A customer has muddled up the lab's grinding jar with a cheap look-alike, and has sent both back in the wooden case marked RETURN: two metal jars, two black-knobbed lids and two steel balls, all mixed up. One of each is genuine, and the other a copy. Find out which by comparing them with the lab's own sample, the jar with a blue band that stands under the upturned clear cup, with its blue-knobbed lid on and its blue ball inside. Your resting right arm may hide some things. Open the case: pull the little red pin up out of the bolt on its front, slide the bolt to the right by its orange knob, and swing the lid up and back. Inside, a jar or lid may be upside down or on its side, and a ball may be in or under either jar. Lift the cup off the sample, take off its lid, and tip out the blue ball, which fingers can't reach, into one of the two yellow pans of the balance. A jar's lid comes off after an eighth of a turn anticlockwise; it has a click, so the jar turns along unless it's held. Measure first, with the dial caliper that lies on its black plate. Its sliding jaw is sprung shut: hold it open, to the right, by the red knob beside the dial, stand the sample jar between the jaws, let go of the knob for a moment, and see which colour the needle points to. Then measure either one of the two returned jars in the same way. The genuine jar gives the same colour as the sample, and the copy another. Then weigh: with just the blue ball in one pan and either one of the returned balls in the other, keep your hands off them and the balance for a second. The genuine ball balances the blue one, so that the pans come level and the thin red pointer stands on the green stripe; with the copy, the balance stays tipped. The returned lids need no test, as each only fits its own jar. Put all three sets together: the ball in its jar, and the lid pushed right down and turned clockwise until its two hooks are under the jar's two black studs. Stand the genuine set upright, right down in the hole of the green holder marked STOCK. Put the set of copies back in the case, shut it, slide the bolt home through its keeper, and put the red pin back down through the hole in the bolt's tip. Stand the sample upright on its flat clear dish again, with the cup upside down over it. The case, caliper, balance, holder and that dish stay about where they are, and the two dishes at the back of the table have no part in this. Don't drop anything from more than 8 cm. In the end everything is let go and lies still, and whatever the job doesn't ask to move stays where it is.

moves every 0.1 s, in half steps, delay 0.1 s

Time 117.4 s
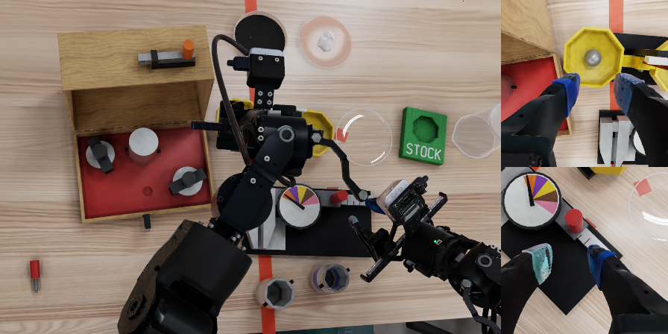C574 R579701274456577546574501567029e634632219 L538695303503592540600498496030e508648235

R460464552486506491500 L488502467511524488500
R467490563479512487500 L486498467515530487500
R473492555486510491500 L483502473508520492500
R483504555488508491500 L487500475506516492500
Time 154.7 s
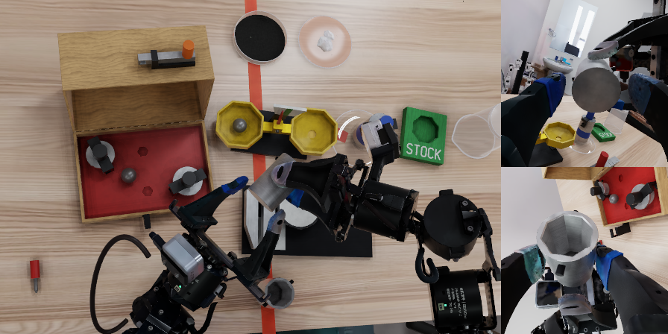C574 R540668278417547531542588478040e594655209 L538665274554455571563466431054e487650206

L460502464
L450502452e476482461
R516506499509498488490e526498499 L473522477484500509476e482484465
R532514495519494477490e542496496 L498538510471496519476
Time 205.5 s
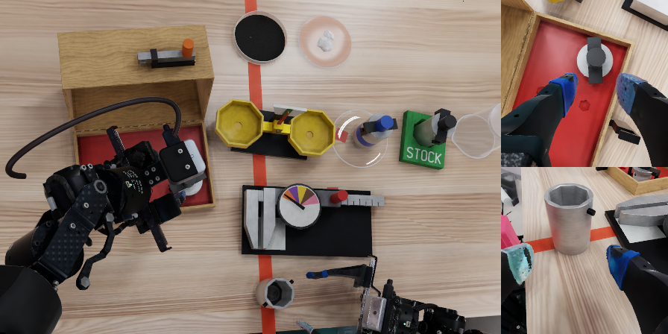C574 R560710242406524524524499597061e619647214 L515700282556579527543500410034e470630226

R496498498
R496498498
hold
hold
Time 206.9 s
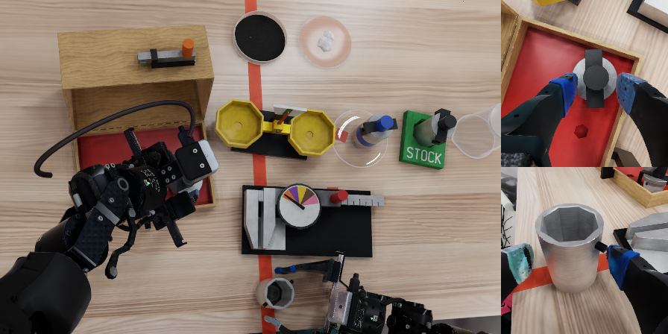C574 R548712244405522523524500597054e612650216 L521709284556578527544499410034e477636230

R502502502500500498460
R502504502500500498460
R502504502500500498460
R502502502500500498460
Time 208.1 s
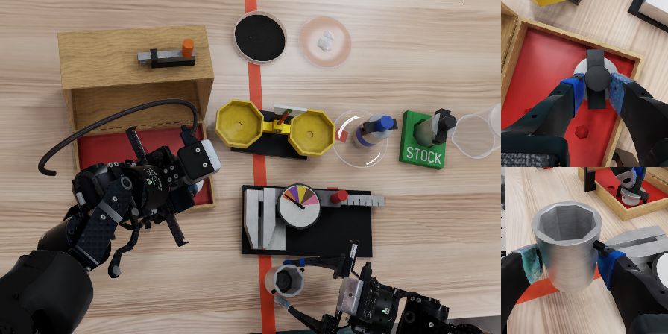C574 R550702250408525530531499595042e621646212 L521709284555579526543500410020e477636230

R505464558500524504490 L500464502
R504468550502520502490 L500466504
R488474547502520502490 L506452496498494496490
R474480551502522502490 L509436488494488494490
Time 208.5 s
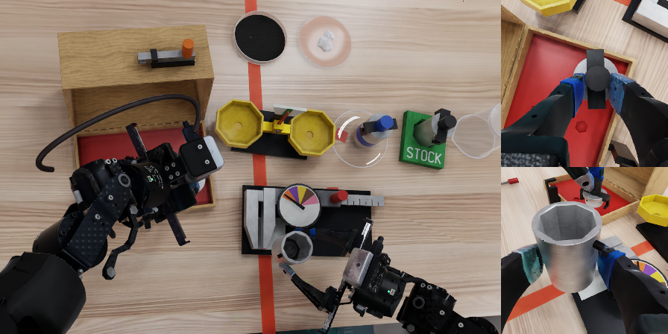C574 R551697261414526544545500589042e622645211 L521703284555580526544499410020e474633228

R466478548502522504490 L513434489494490492490
R458478546502520506490 L513436487494490492490
R454482552502522504490 L513430485492488492490
R454484550504520504490 L513434487494490494490
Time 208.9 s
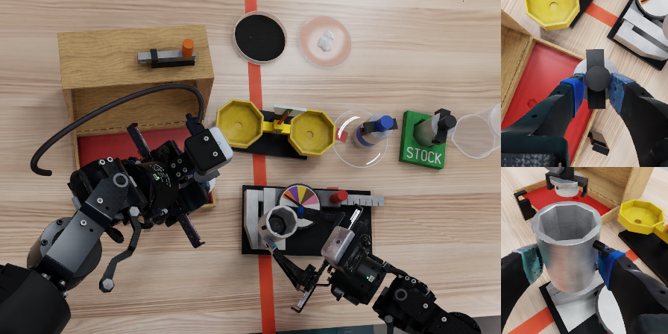C574 R545696270421527556558500582042e617648211 L523690281556578526551492415020e469629225

R475488529502512504490 L515436487494490494490
R495494512 L515428489494486492490
R504498504 L512432491494488494490
R504498504 L533446488492488492490
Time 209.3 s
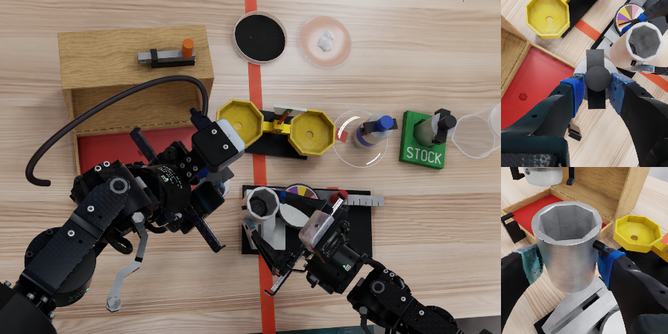C574 R539694274425525561563501578042e612651212 L526678278557578527558484420020e466624223

R504498502 L553456488490484490490
R502496502 L549466488492488490490
L548486492494492492490
L540504496494492496490
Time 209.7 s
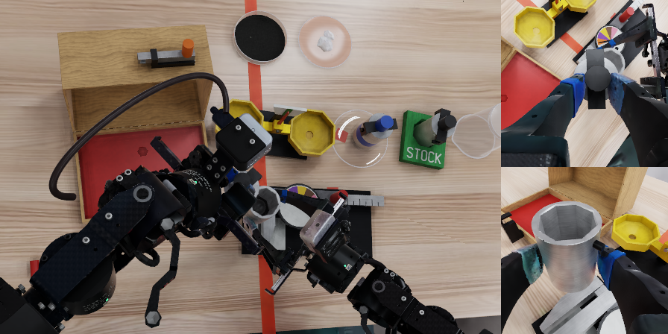C574 R540694274425525561563500577042e612651212 L533671276558576528564477427020e466624223

L542508494496494494490
L532510494496496496490
L526508495496498498490
L520508495496498498490e516526499
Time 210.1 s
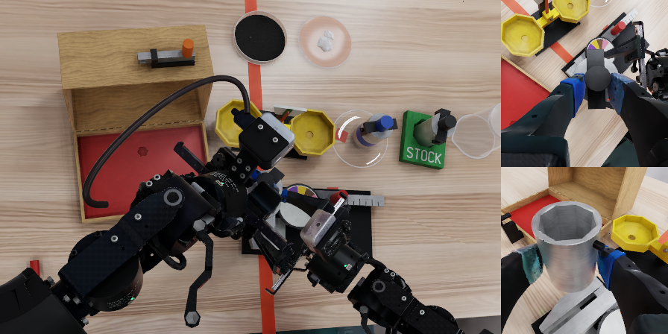C574 R540694275425524562563500577042e612651212 L540671277559575529568474431020e469627226

L514506497e514524497
L508508498
L500514500
L498518500
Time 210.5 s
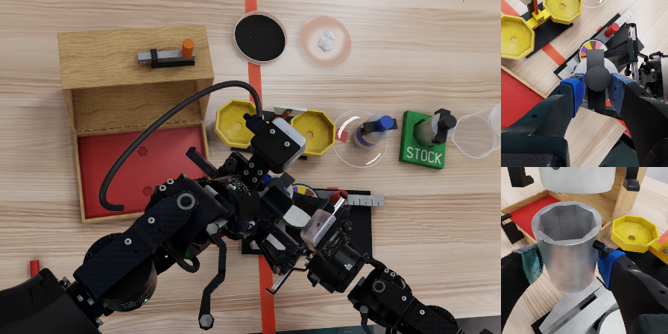C574 R540694275425524562563500577042e612651212 L543673276560575528568472432020e471631226

L500516500
L502510498
L500506496
L500502496
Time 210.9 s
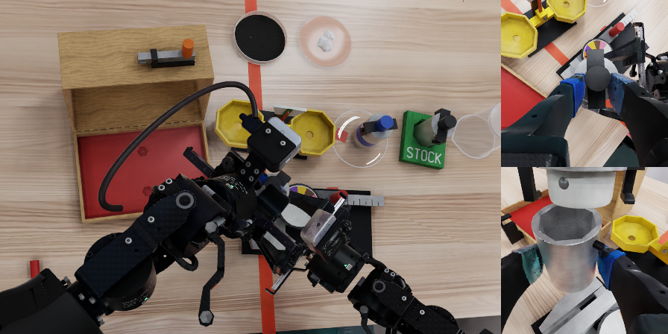C574 R540693275425524562563500577042e612651212 L543674277559575529568472433020e472632226

L500502496
hold
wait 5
L496504498498498498490
L492506494
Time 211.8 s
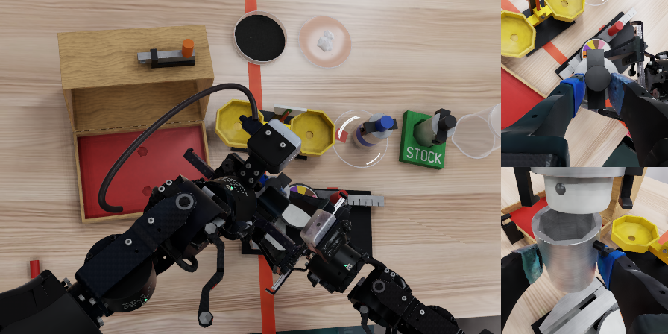C574 R540693275425524562563500577042e612651212 L543675276560575529568472432020e472632226

L486508491496496500490
L490504496
hold
hold
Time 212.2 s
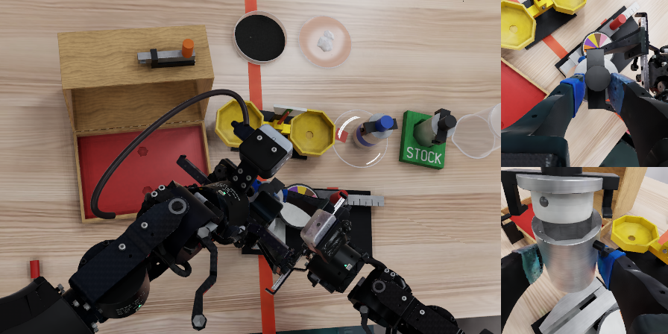C574 R540693275425524562563500577042e612651212 L542677275559576528569471434020e471632224

hold
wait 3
L502498502
L502498500502502500490
L502502500
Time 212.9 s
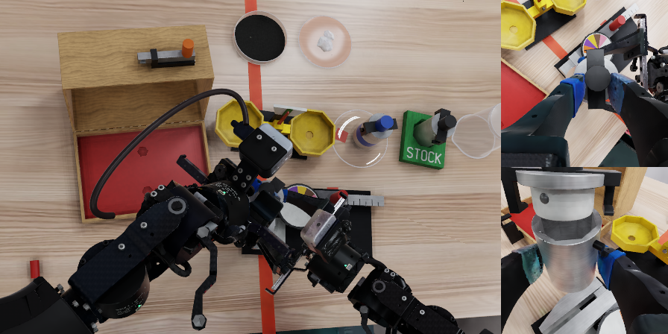C574 R540693275425524562564500577042e612651212 L542676275559575528569470434020e471632224

L502508500
L500512500
L498514502
L496512504
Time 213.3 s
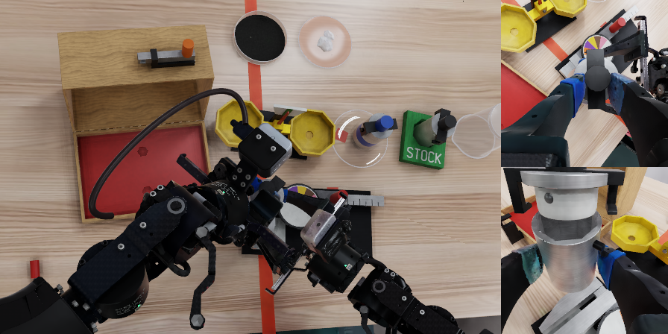C574 R540693275425524562564500577042e612651212 L542676275560575529569470434020e471632224

L494510506
L496512504
L496514502
L498516498509498512490
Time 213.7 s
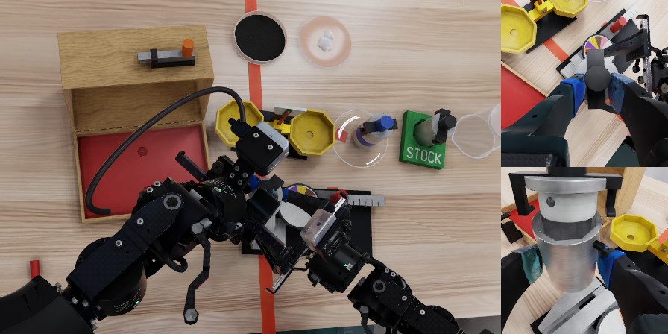C574 R540694275425525562564500577042e612651212 L542677276561574528568470433020e471632224

L500518494517498525490
R496496500 L500516494517498523490
R496496500 L500516494515498521490e510516494
R496494500 L500518494515498523490
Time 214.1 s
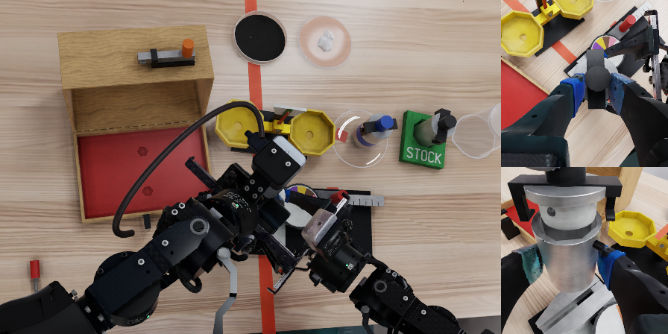C574 R541695275426526562564500577042e612651212 L543678275554576536570483431020e472633225

R496494500 L498520492515498523490
R494492500 L496516494509498514490
R494492500 L494516494500498508490
R500504500 L496508498
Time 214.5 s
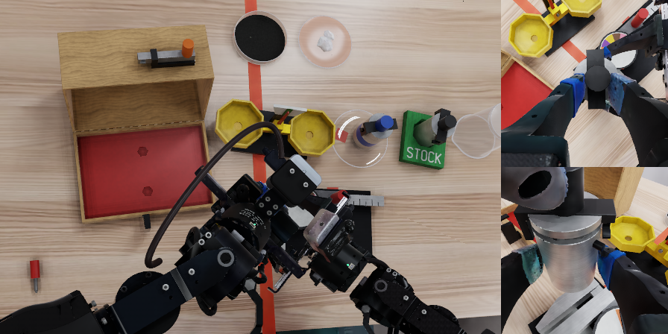C574 R541693275425523562564500577042e612651212 L544680274545578544572499430020e474636224

R504508500 L496508500
R504508500 L496506500
R504506500 L496506500
R502504500 L498504500
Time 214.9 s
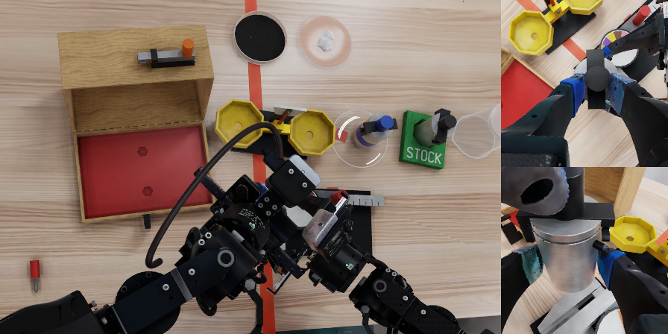C574 R540693275425524562564500577042e612651212 L543681274544578544572499430020e474636224

R502504500 L498504500
hold
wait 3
R500500500502486500490 L500500500500514500490
R500500498502472500490 L500502500500526500490
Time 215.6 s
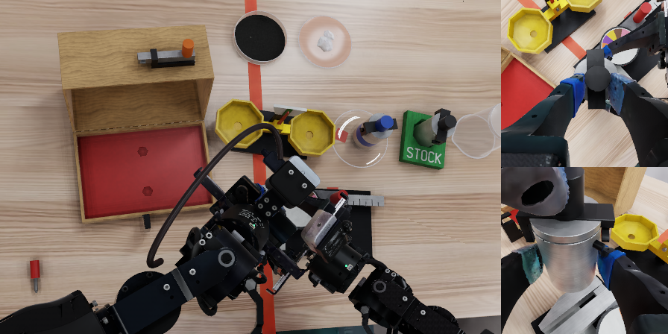C574 R540694274424525560562501578042e613650213 L543682274544579543570499429020e474636224

R500494502502466500490 L500500500500532500490
R500494504502468500490 L500498500500532500490
R500496504502468500490 L498500498498532500490
R502496504502468500490 L500500500498532498490
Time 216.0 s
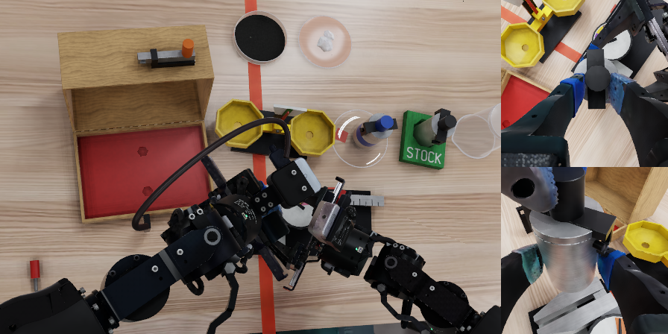C574 R540694274413525542544500590042e614649219 L543682274552579532552500415020e473633226

R502494504502480502490 L500500500498518498490
R502494506502494502490
L498502492
L498502494
